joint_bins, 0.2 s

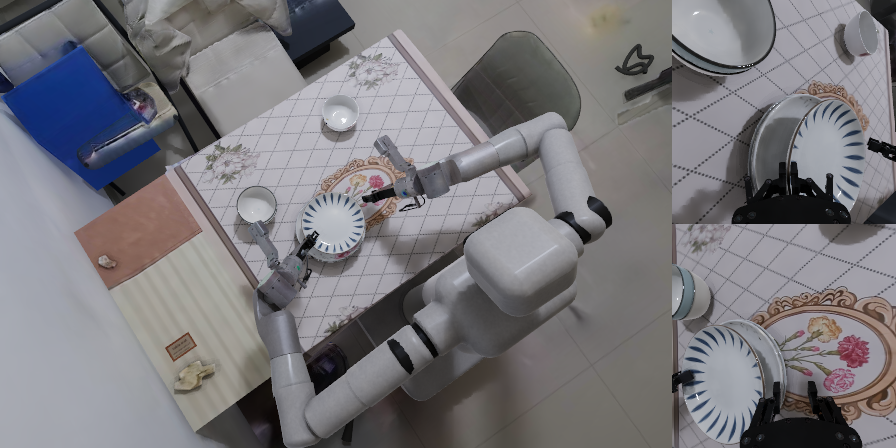R joints 56 32 -82 -115 131 1 -63, 373 26 95, 38 40 -83, -1 -90 -44, 33. L joints 12 73 5 -109 -118 46 13, 376 249 84, 37 -56 -74, -2 -80 60, 5. Camera 126 336 1497, 17 -12 -98, -58 -81 0

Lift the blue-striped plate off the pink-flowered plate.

128 128 128 128 128 128 128 124 130 130 126 127 126 128 128 0
